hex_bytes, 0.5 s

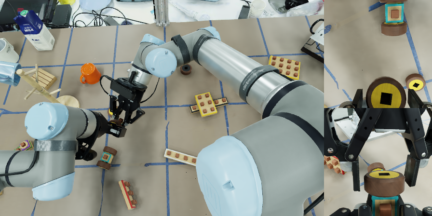R -189 686 252, -45 56 -69, -85 -4 52, 32. L -197 662 238, 18 94 29, -92 6 39, 66. Camera 802, -5 91 42, 100 5 0

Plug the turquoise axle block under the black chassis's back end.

8068017FF800800800FDF8038086828008008003FF
